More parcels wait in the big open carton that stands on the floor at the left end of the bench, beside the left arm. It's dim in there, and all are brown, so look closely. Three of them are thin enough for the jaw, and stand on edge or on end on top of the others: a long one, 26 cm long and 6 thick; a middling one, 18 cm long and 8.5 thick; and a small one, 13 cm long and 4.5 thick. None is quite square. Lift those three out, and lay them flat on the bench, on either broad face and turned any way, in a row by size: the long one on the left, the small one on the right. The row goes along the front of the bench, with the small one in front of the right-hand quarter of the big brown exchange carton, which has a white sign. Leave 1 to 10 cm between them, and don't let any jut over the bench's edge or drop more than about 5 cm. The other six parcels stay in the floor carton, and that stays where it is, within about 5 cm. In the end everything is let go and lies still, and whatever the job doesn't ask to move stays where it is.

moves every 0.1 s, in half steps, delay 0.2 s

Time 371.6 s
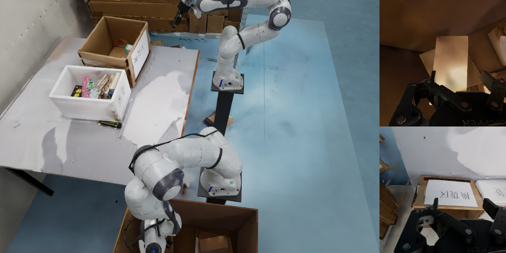C555 R475715590451587506487500401088e622674556 L460857311496594534585521452088e472690335

hold
L492512504500498498500
L484522509500496498500
L486538509
L490552505
L494562500
L496570494
L493564490
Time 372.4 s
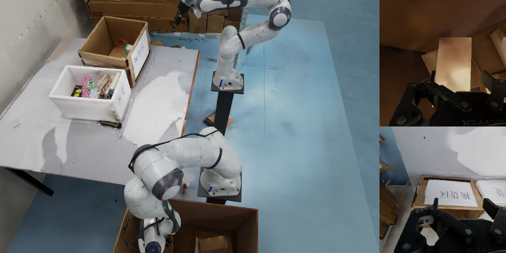C555 R475715590451587506487500401088e622674556 L459858313496594534586521453088e471691335

L491554490
L487544491
L484536495
L480532497
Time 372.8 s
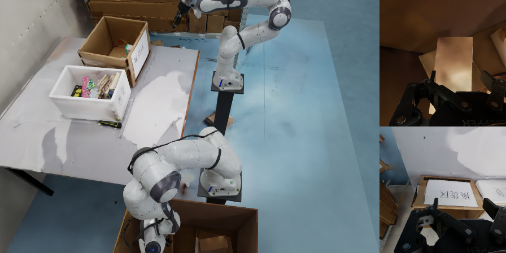C555 R475715590451587506487500401088e622674556 L460862314497594534586520453088e469694335

L476532501496498498500
L476532503
L476532503496498496500
L480534503496498494500
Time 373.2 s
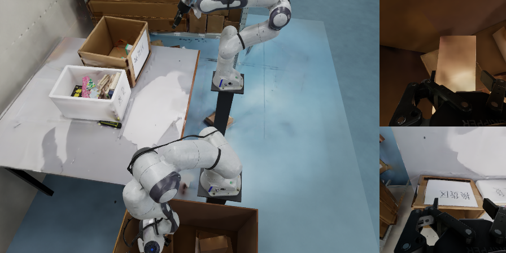C555 R475715590451587506487500401088e622674556 L458863314496594534586521453088e469695335

L484536501496498494500
L490546497496498492500
L494554494494500492500
L496554492496500492500
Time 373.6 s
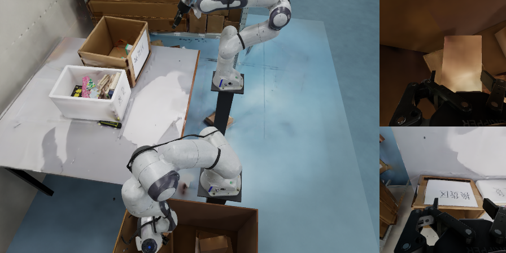C555 R475715590451587506487500401088e622674556 L455863316497594534586520452088e468695336

L498554492493500490500
L500552492491502486500
L502550492489504481500
L504548492487506477500
